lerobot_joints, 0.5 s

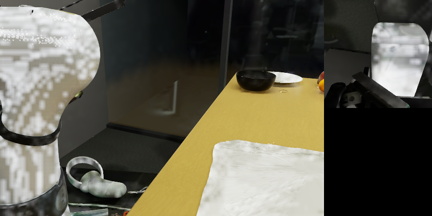R joints 98 -7 30 -168 84 165 -122, 288 183 14, 10 34 -93, -98 22 -3, 88. Camera -327 -229 344, 93 5 -35, 5 -100 0
{"j1.pos": 97.6, "j2.pos": -7.3, "j3.pos": 30.0, "j4.pos": -168.1, "j5.pos": 84.5, "j6.pos": 164.6, "j7.pos": -122.2, "grip.pos": 100}

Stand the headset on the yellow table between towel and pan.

{"j1.pos": 99.1, "j2.pos": 5.8, "j3.pos": 31.6, "j4.pos": -162.3, "j5.pos": 83.4, "j6.pos": 174.6, "j7.pos": -120.4, "grip.pos": 100}
